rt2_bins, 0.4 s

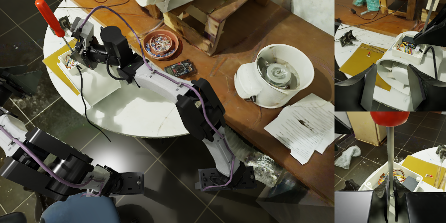R 399 314 252, 27 96 -2, 96 -27 -1, 5. L 326 424 282, 91 -41 -1, -41 -91 2, 50. Camera -44 24 798, 38 -2 -92, -5 -100 0

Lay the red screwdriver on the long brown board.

0 128 128 128 128 128 123 255 128 128 128 128 128 128 107
